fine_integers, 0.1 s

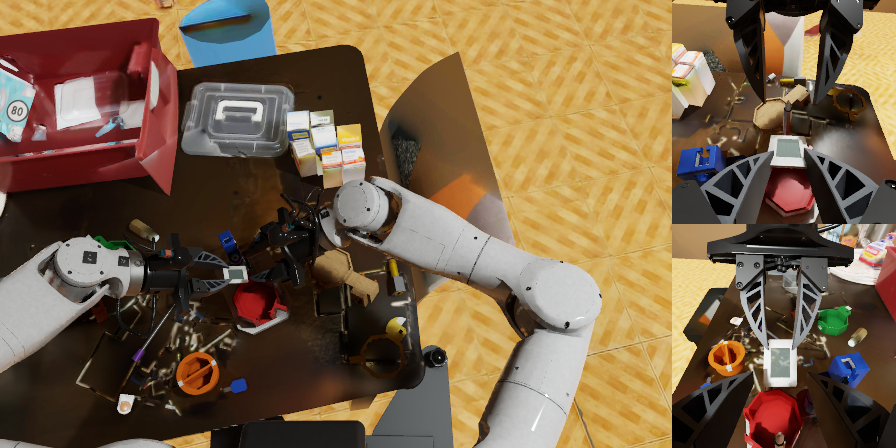R 378 121 246, -20 81 -56, 97 24 1, 43. L 361 186 232, 19 -75 -64, -96 -27 3, 33. Camera 69 -40 1194, 38 2 -92, 1 -100 -1
37763,12106,24589,-13915,-17875,-7511,4309,36134,18617,23203,19607,-14565,8902,3330

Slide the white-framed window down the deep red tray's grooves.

37726,12117,24598,-13905,-17879,-7507,4264,36120,18613,23208,19604,-14559,8898,0
